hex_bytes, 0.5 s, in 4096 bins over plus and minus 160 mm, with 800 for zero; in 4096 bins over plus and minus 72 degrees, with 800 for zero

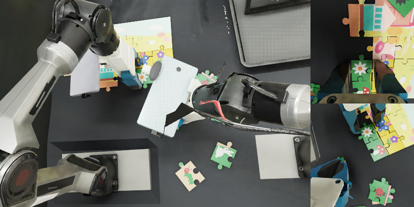R -76 669 131, -52 84 15, 37 6 93, 0. L -162 681 233, 1 100 2, -5 -2 100, 46. Camera 703, -16 96 21, 99 16 0

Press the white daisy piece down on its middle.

800800800800800800FFFB919D36217147B662DA89
